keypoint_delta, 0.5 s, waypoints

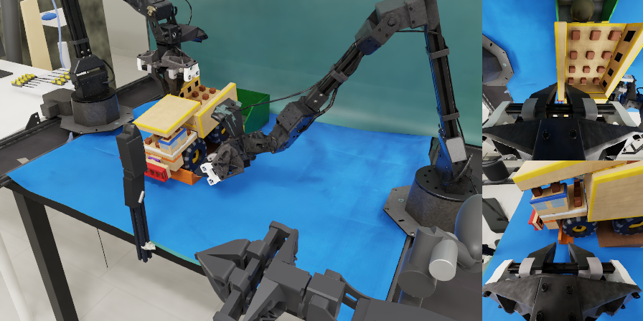R -87 497 807, -77 51 38, 46 3 89, 24. L -171 383 959, 3 100 7, 86 1 -51, 15. Camera 546, 0 51 86, 100 0 0

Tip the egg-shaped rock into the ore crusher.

R500500500498500496502500504 L501501501516499491486499508
